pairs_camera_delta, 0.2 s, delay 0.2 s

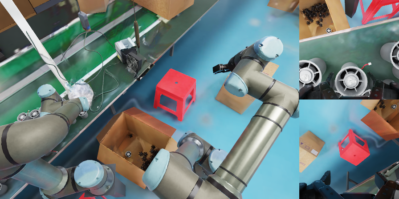R 361 -135 828, 0 6 100, -100 8 -1, 88. L -514 123 1115, 0 54 84, -76 54 -35, 68. Camera 1779, -1 -54 -84

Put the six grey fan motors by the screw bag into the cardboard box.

L: position x=+1 y=+4 z=+4 rotation rx=-0.1 ry=+0.1 rz=+0.0 grip=-4
